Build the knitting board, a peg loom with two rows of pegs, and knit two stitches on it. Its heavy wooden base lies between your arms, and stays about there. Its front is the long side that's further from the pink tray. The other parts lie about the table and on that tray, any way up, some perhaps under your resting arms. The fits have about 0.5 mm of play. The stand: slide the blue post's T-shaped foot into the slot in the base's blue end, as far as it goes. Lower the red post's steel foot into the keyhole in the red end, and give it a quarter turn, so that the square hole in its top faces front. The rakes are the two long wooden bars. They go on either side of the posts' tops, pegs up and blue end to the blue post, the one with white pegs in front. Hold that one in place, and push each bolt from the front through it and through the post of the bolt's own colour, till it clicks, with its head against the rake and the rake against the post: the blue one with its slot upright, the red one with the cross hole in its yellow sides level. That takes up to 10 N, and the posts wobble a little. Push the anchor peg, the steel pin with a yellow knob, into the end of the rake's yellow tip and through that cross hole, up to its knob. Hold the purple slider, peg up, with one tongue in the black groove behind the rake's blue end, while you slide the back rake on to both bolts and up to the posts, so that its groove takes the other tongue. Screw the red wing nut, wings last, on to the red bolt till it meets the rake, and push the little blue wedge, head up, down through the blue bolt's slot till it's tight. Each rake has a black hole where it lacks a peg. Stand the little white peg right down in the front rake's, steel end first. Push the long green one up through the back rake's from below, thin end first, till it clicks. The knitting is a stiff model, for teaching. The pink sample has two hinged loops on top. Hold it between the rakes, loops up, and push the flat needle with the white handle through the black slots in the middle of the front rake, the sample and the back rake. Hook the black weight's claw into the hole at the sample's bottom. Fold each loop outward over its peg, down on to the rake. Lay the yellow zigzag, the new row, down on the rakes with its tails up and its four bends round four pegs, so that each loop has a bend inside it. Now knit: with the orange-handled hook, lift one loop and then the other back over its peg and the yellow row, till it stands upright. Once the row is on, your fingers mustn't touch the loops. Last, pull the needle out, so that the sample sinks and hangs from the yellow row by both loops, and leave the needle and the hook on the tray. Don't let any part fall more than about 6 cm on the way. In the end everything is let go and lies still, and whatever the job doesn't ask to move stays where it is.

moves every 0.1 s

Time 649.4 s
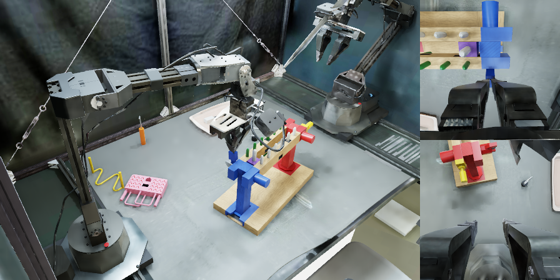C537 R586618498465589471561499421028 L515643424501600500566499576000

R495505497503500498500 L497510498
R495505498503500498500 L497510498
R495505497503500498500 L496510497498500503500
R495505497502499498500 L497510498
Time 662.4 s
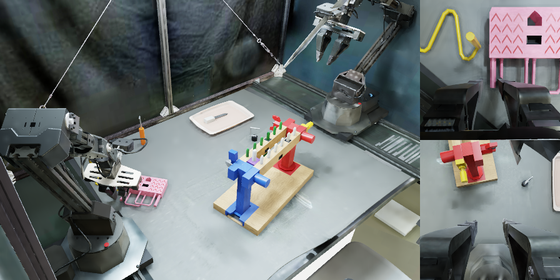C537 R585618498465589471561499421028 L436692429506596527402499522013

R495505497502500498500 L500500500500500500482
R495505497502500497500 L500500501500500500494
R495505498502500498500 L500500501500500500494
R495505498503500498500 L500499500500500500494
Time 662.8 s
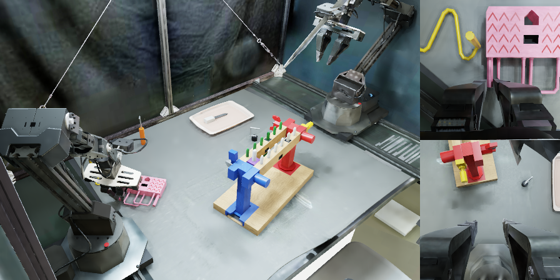C537 R585618498465589471561499421028 L437692429506596527402499522008

R495505498503500498500 L500499500
R496505497503500497500 L500499500
R496505497502499497500
R496505497502499497500
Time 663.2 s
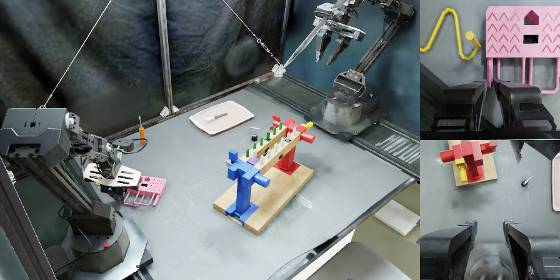C537 R586618498465589471562499421028 L437692429506596527402500522008

R495505497502500498500
R495504497502500498500
R495505498503500498500
R495505498503500498500
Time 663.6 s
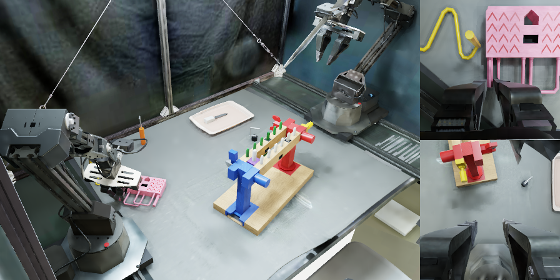C537 R585618498465589471561499421028 L437692429506596527402500522008

R495505498503500498500
R495505497502500497500
R495505497502500497500
R495505497502500498500
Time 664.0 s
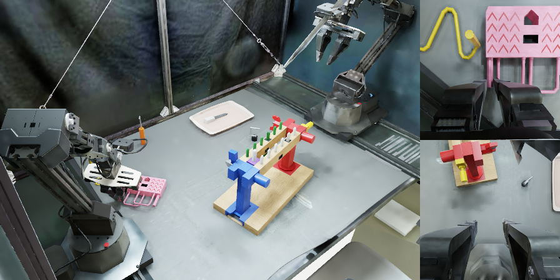C537 R586618498465589471562499421028 L437692429506596527402500522008

R495505497502500498500
R495505497502500498500
R495505498502500498500 L500488501
R495505498503500498500 L500476501
R495505498503500497500 L503460505
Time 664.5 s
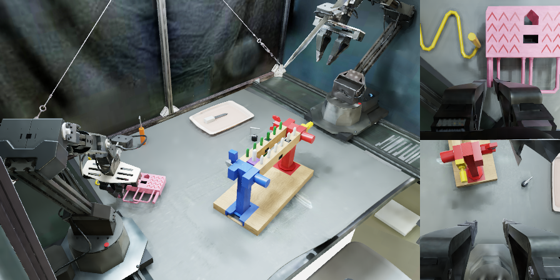C537 R585618498465589471562499421028 L437686429506596526402500521008

R495505498503500497500 L507450508500500499494
R495505497502500497500 L517443512499497496494
R495505497502500498500 L523441513498492494494
R495505497502500498500 L529442511497488492494
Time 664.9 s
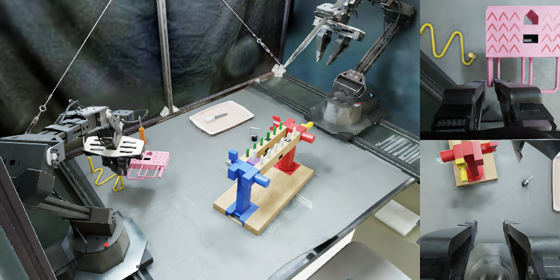C537 R586618498465589471562499421028 L443668432509596525401506513008

R495505498503500498500 L532443509497486490494
R495505497503500498500 L532447506496485489494
R495505497502500498500 L531450505496484489494
R496505497502500497500 L530454502494484489494
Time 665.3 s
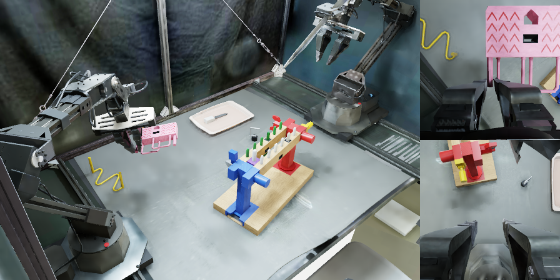C537 R585618498465589472561499421028 L454650433517596522402519491008

R495505497502500498500 L530457501493484489494
R495505497502500498500 L530459499493484488494
R495505498502500498500 L530460498493485488494
R495505498502500498500 L530460497491486489494
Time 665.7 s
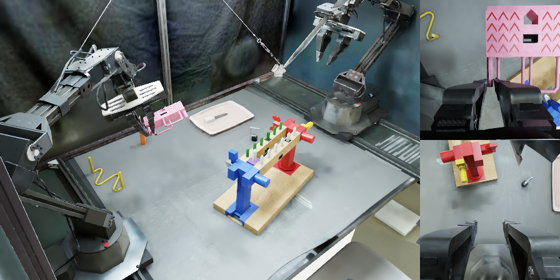C537 R586618498465589471561499421028 L464636433526595518410531468008

R495506498503500497500 L530460497491486489494
R495506498503500497500 L530461496490487489494
R495505498503500497500 L529462495489487488494
R495505498503500498500 L530462494488487488494
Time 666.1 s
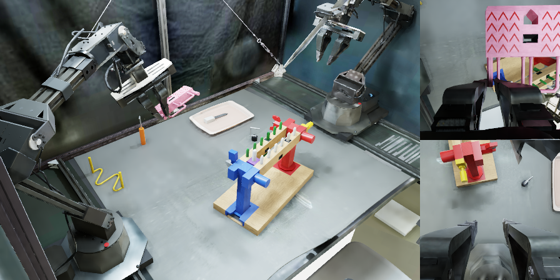C537 R586618498465589471561499421028 L474622431537592511424537447008

R495505497502500498500 L530462493488487489494
R495505497502500498500 L531461492487489489494
R495505497502500498500 L531460491486490489494
R495505497503500497500 L530461492485490489494
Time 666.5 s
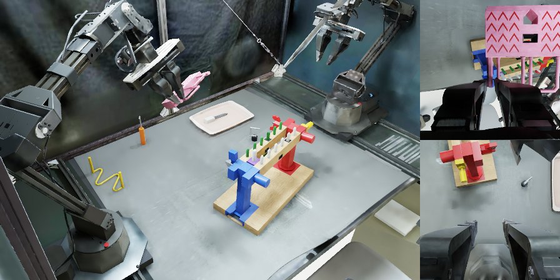C537 R585618498465589471561499421028 L485609428548588502439535429008

R495505498503500497500 L530461491484491489494
R495505497502500497500 L530461490483493490494
R495505497502500498500 L531460490483494490494
R495505497502500498500 L531460490482496490494
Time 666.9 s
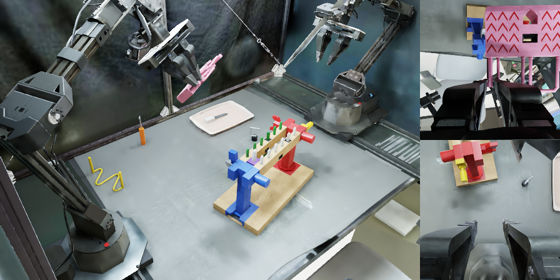C537 R586618498465589471561499421028 L496596425558581489452523416008

R494504498502500498500 L531461490482497490494
R494504498502500498500 L532463490481499490494
R495505498503500498500 L532464491481501490494
R495505498503500498500 L532467492481504489494
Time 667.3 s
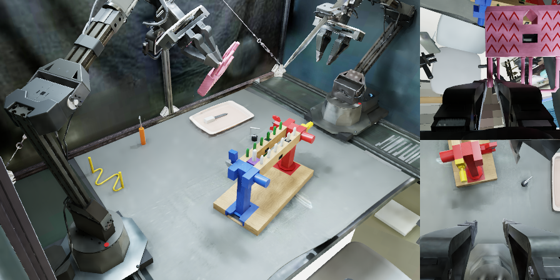C537 R585618498465589472561499421028 L507584423567569472456507410008

R495505497502500498500 L532470494482506489494
R496505497502500497500 L532476498483508488494
R495505497502500497500 L533481500484510487494
R495505497502500498500 L534493505486511486494
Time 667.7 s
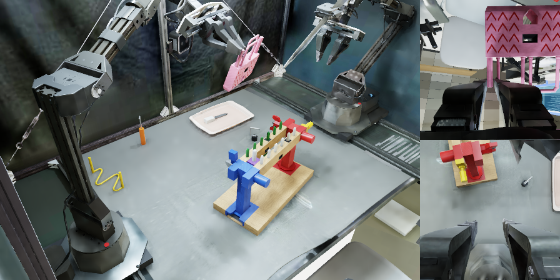C537 R586618498465589471561499421028 L519578424571552453448494415008

R495505497503500498500 L535502508487511485494
R495505497503500498500 L524502505492507488494
R495505497502500497500 L518510505496505489494
R495504497502500498500 L517519506497505490494
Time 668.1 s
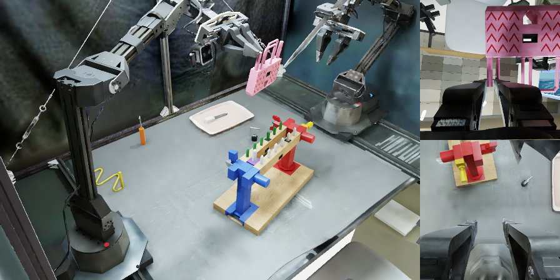C537 R586618498465589471561499421028 L528582427573537443440494420008

R495505497502500497500 L519527508496505490494
R495505498503500498500 L513518504497503493494
R495505498503500498500 L509519501498502494494
R495505497502499498500 L507525500499502494494
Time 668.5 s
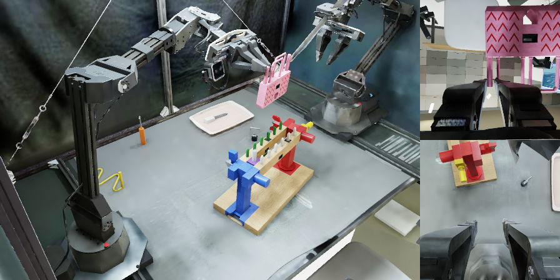C537 R585618498465589472561499421028 L533592430573531439437496423008

R495505497502500497500 L508533500499502494494
R495505497502500497500 L505522499499501495494
R495505498503500498500 L502522496500501496494
R495505498503500498500 L500527495500501497494
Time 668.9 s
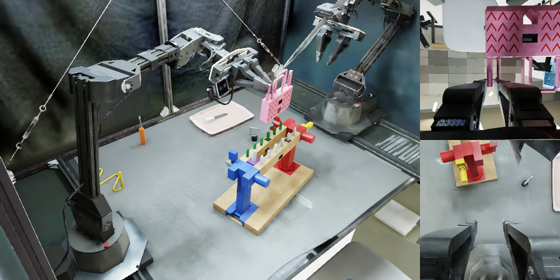C537 R585618498465589471561499421028 L535604431573528438436499423008

R495505498503500498500 L500532495500501497494
R495505497502500497500 L499529494
R495505497502500497500 L498523493
R495505497502500497500 L498518494
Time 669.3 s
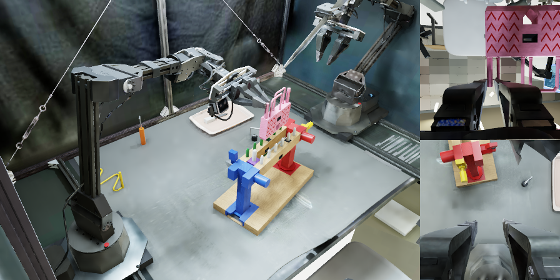C537 R586618498465589471561499421028 L535615430574527438436499424008

R495505498503500498500 L497513494501501499494
R495505498503500498500 L498507495
R495505497502500498500 L498505495
R495505497502500497500 L498504495
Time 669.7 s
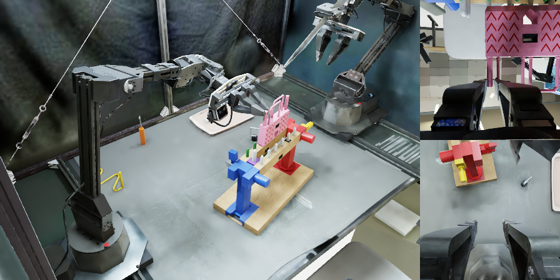C537 R585618498465589471561499421028 L535619429573528438435500424008

R495505497502500497500 L498504495
R495505497503500498500 L498504495
R495505498503500498500 L498503496
R495505497503500498500 L498504495
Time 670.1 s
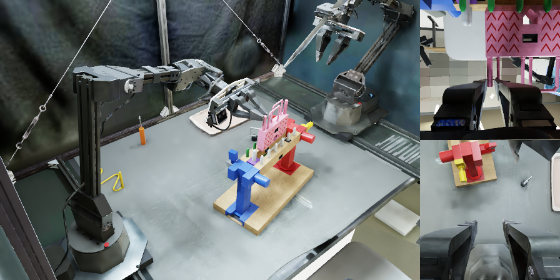C537 R585618498464589472561499421028 L534622428573528438435500424008

R495505497502500497500 L498502496
R495505497502500497500 L499498496
R496505497502500497500 L499496497
R495505497503500498500 L499496497
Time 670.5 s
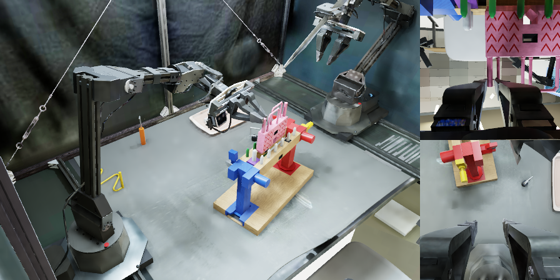C537 R585618498465589471561499421028 L534624428573528438435499424008

R495505497503499498500 L499495497
R495505497502499498500 L499496497
R495505497502500497500 L499496497
R495505497502500498500 L499495497
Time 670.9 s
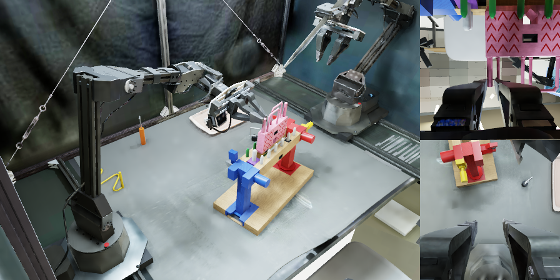C537 R586618498465589471562499421028 L534624428573528438435500424008

R495505498502500498500 L499495497
R495505497502500498500 L499495498
R495505498502500498500 L499495498
R495505497502500498500 L499495497
R495506498503500497500 L499494497
R495505498503500497500 L499494497
R495505498503500497500 L499497497
R495505498502500498500 L500500498
R495505497502500498500 L500500498
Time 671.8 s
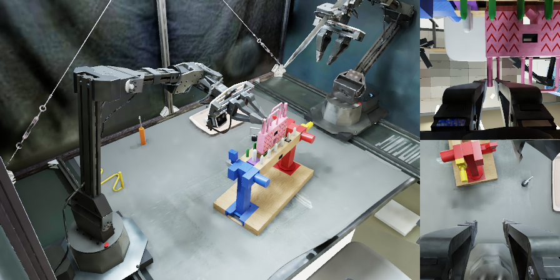C537 R586618498465589471562499421028 L534624428573528438435500424008

R495505497503500498500
R495505497503500497500 L500498498
R495505497502500497500 L500497498
R495505497502500498500 L500497498
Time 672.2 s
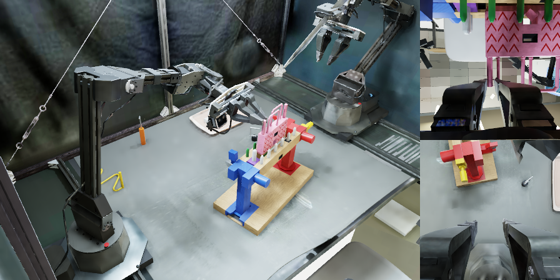C537 R586618498465589471562499421028 L534625428573528438435500424008

R495505497502500498500 L500496498
R495505498502500498500 L500497498
R495505498503500498500 L500496498
R495505498503500498500 L500497498
R495505497503500497500 L500497499
R495505497502500497500 L500497498
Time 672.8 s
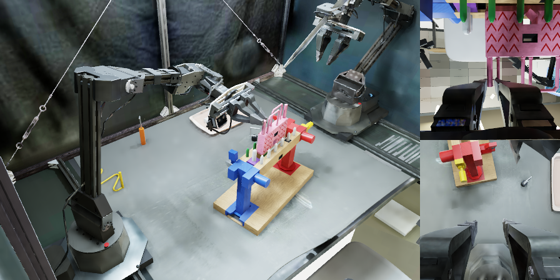C537 R585618498465589472561499421028 L534625428573528438435500424008

R495505497502500497500 L500497498
R495505497502500498500 L499497499
R495505497503500498500 L500497498
R495504497502500498500 L500499498500501498494
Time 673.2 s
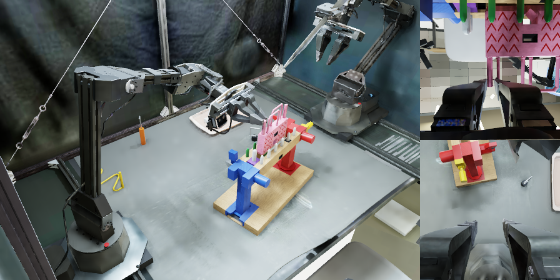C537 R585618498465589472561499421028 L534625428573528438435500424008

R495505497502500497500 L500502498
R495505497502500498500 L500501497
R495505498503500498500 L500498497
R495505498503499498500 L500497498
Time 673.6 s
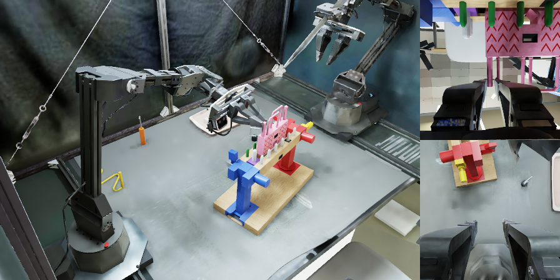C537 R585618498465589472561499421028 L534626428573527437435501424008

R495505497502499498500 L500497498
R495505497502500497500 L500497498
R495505497502500498500 L500497498
R495505498503500498500 L500496498
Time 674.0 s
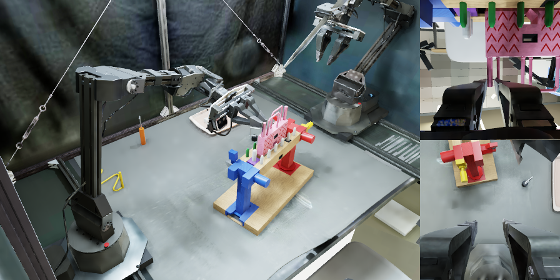C537 R585618498465589471561499421028 L534626428573527437435501424008

R495505498503500498500 L500496499
R495505498503500497500 L499497499
R496505497502500497500 L499497499
R495505497502500497500 L499497499
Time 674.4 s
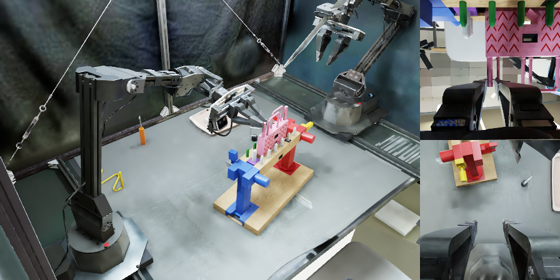C537 R586618498465589471561499421028 L534626428573527437435501424008

R495505497502500498500 L499497499
R495505497502500498500 L499497499
R495505498503500498500 L500497499
R495505498503500498500 L499500500
R495505498502500498500 L499503500
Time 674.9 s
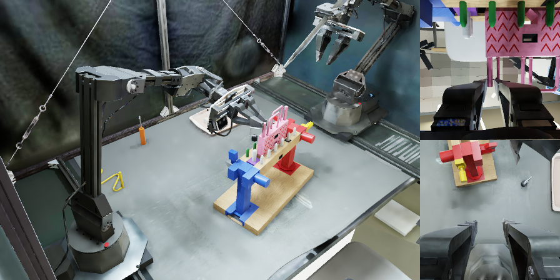C537 R585618498465589472561499421028 L534627428573527437434501424008

R495505497502500498500 L499506500
R495505497502500497500 L499507500
R495505497502500497500 L500507500
R495505497502500498500 L500508500
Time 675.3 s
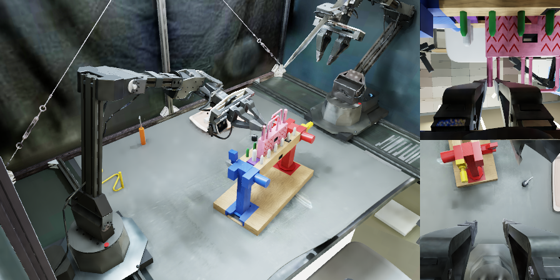C537 R586618498465589471561499421028 L534629428573527437434501425008

R495505498503500498500 L500506500
R495506498503500497500 L499502501
R495505497503500498500
R495505497502500498500
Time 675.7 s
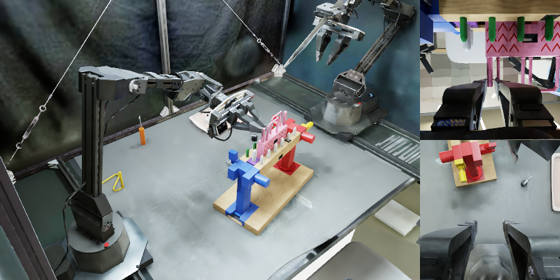C537 R585618498464589472561499421028 L534630428573527437434501424008

R496505497502499497500
R496505497502500497500
R495505497503500497500
R495505498503500498500
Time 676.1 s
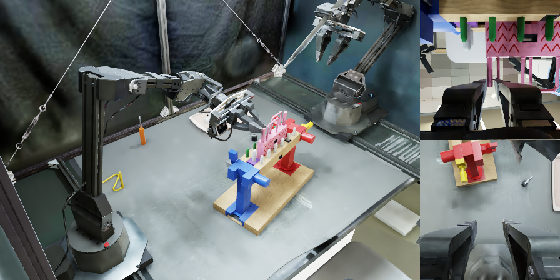C537 R586618498465589471562499421028 L534631428573527437434501425008

R495505497502500498500
R495505497502500498500
R495505497502500498500
R495505497502500498500
R495505497502500498500
R495505497502500498500
R495506497503500497500 L500504500
R495506497503500497500 L500508499501500500494
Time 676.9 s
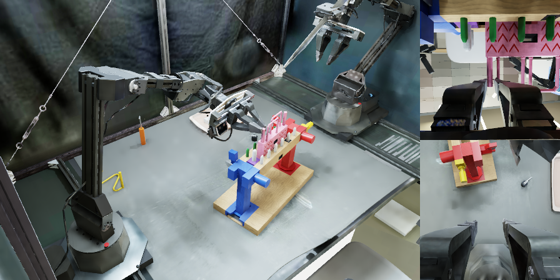C537 R585618498464589471561499421028 L534631428573526437434502425008

R496505497502500497500 L501510500
R495505497502500497500 L501509501
R495506497503500497500 L501509501
R495505498503500497500 L501510500
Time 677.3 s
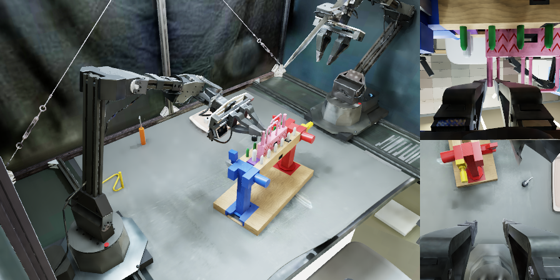C537 R586618498465589471561499421028 L534633428573527437434502424008

R495505498503500498500 L500512500
R495505498502500498500 L500510500
R495505497502500498500 L500507500
R495505497502500498500 L501505499
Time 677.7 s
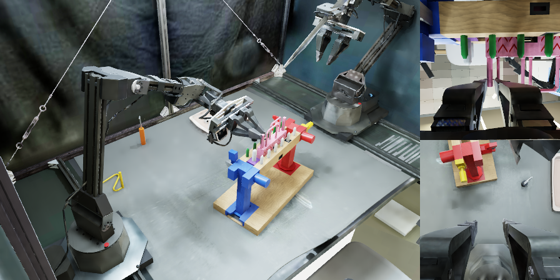C537 R585618498465589471561499421028 L534635428573527437434502424008

R495505497502500498500 L500503500
R495505498503500498500 L500503500
R495505498503500498500 L501503500
R496505497502500497500 L500503500
R496505497502500497500 L500503500
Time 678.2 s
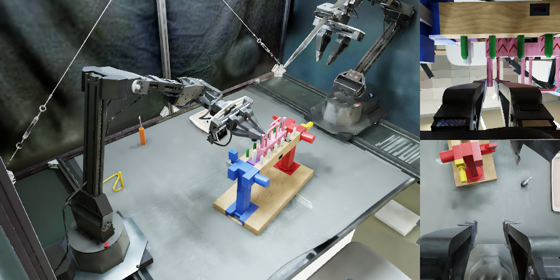C537 R585618498465589471561499421028 L534635428573527437435502424008

R496505497502500497500 L500503500
R495505498503500498500 L501503500
R495505498503500498500 L500503500
R495505498503500497500
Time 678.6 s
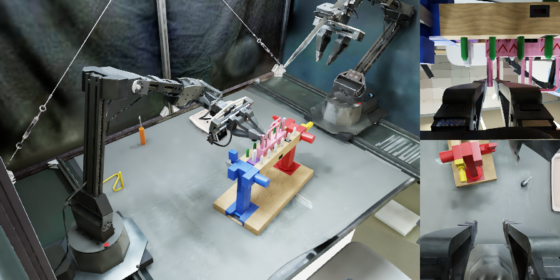C537 R585618498464589472561499421028 L534636428573527437435502424008

R496505497502500497500
R495505497502500497500
R495505497502500498500
R495505498503500498500
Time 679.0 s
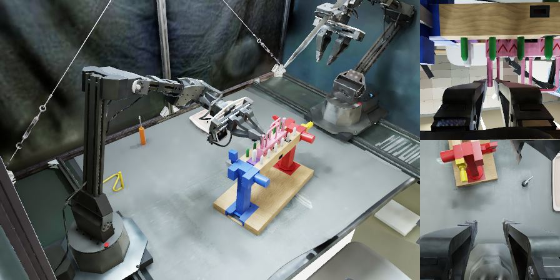C537 R586618498465589471561499421028 L534636428573527437435502424008

R495505498503500498500
R495505497502500498500
R496505497502500497500 L500504501
R495505497502500497500 L500507500
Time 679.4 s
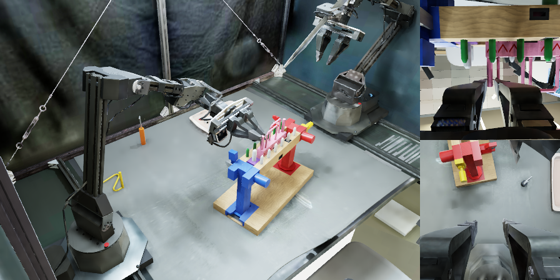C537 R585618498465589471561499421028 L534637428573527437435502424008

R495505497502500498500 L500509500
R495504497502500498500 L500507500
R495505497502500498500 L500506500
R495505498503500498500 L500507499
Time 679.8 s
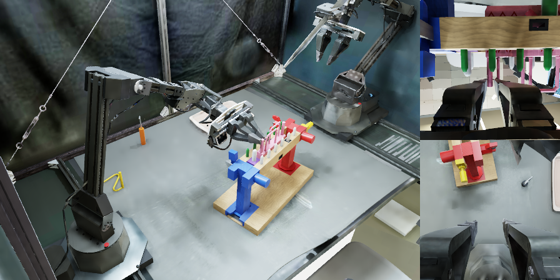C537 R585618498465589471561499421028 L534639428573527437435502424008

R495505498503500498500 L500508499
R495505497502500497500 L500506500
R496505497502500497500 L501503500
R495505497502500497500
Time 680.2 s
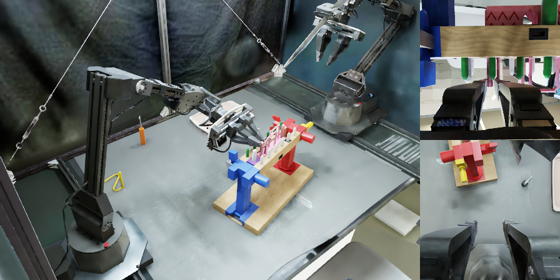C537 R586618498465589471561499421028 L534641428573527437435502424008

R495505498503500498500
R495505498502500498500
R495505498503500498500
R495505497502500498500
R495505497502500498500
R496505497502500497500
R495505497502500498500
R496505498503500497500
R495505498503500498500
R495505497502500498500
R495505497502500497500
R495505497502500497500
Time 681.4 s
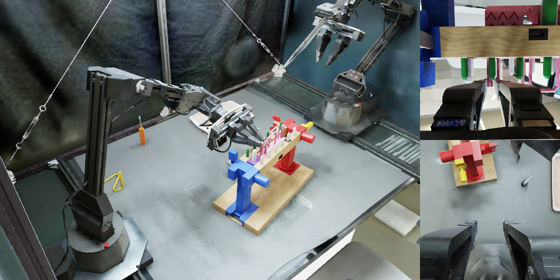C537 R585618498465589471561499421028 L534641428573527437435502424008

R495505497502500498500
R495505497503500498500
R495505497503500498500
R495505497502500497500
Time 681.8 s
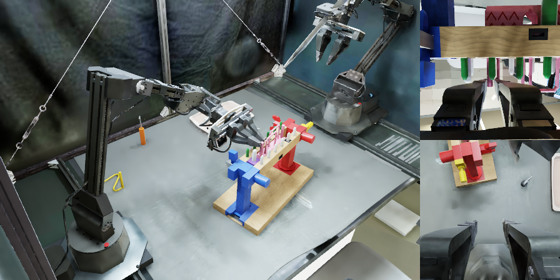C537 R585618498465589471561499421028 L534641428573527437435502424008

R495505497502500497500
R495505497502500498500
R495505498503500498500
R495505498503499498500
R495505497503499498500
R495505497502500497500
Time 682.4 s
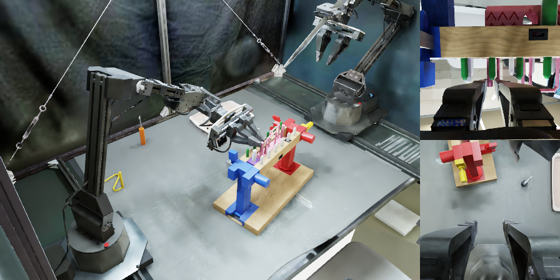C537 R585618498465589471561499421028 L534641428573527437435502424008

R488494495503500497517
R480484492505500497517
R468484491506501497509
R459489490507500496500
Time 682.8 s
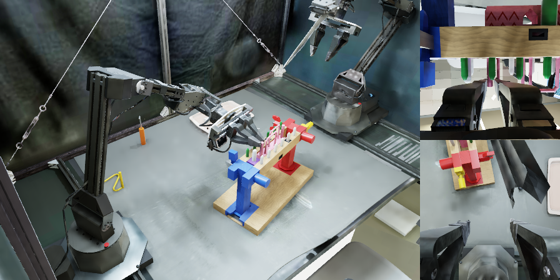C537 R580613496466591475562501421044 L534641428573527437435502424008

R457494492507501496500
R456500493506501496500
R454505494506501496500
R453508496506501496500
